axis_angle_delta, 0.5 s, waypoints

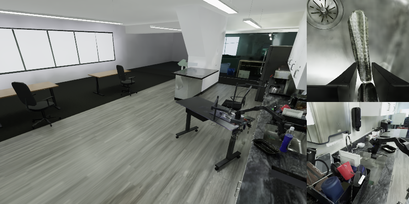R 495 -265 156, 30 -10 -95, 29 -94 19, 16. Camera 208 -2235 1180, -56 73 -38, 79 61 0

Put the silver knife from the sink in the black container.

position: -13.7 -13.9 8.7; rotation: -0.48 0.19 -0.86 27.1; gripper: 0.0
